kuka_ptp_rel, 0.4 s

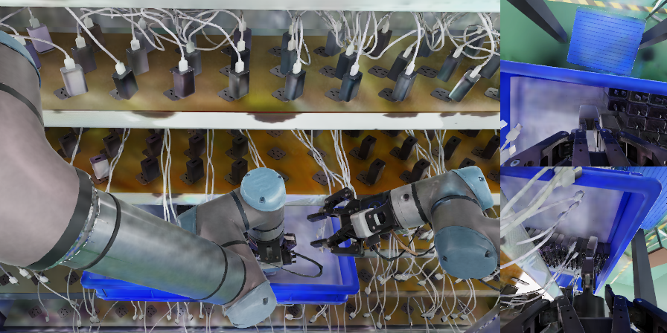R joints 75 -94 149 -138 -37 -116, 361 -140 9, 15 79 -59, -97 -1 -25, 51. L joints 24 -62 116 -153 -82 -70, 382 -47 -121, 18 -7 -98, -9 99 -9, 15. Camera -110 6 661, 71 -2 -70, -1 -100 1

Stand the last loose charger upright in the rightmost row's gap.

R: PTP_REL {A1 0.00, A2 0.01, A3 0.00, A4 -0.05, A5 0.00, A6 0.01}
R: GRIP(51.9)
L: PTP_REL {A1 0.28, A2 0.77, A3 1.40, A4 -1.84, A5 0.52, A6 2.02}
L: GRIP(0.0)
